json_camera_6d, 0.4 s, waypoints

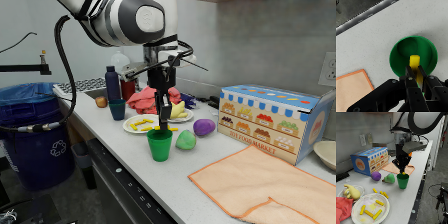R -14 36 548, 2 93 37, -20 -36 91, 12. Camera 351, -2 -93 -37
{"arm": {"position": [-0.014, 0.036, 0.548], "rotation": [-0.979, 0.094, -0.182, -0.204, -0.360, 0.910], "gripper": 0.012}}

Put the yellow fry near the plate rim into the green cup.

{"arm": {"position": [-0.023, 0.046, 0.551], "rotation": [-0.979, 0.091, -0.183, -0.203, -0.358, 0.912], "gripper": 0.000}}
